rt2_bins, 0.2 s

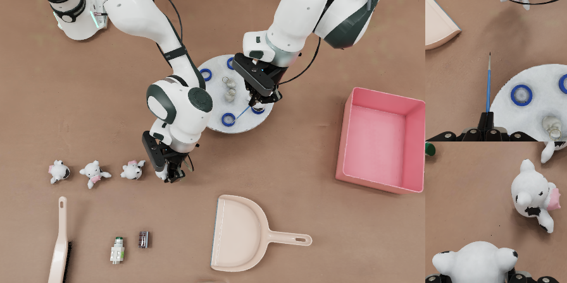R 631 -148 69, 31 -40 -86, -88 -45 -11, 53. L 469 128 252, 23 -24 -94, -75 -66 -2, 3. Camera 871 32 1047, -34 -2 -94, 0 100 -2

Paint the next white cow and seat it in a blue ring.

0 125 131 146 129 136 142 218 138 133 128 127 127 97 255
